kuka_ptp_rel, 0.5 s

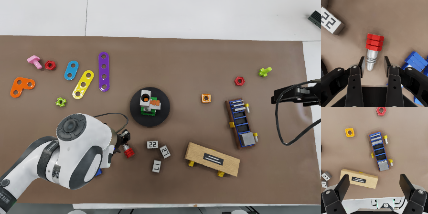R joints 5 -2 0 -96 0 94 10, 544 -358 333, 0 1 -100, -8 -100 -1, 88. L joints -45 0 15 -134 -16 124 119, 398 159 58, -22 -14 -97, -69 72 5, 40. Camera 459 9 765, 16 -2 -99, 0 -100 2

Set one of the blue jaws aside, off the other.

L: PTP_REL {A1 3.27, A2 -4.53, A3 -1.49, A4 -4.33, A5 4.98, A6 1.06, A7 -35.92}
L: GRIP(40.3)
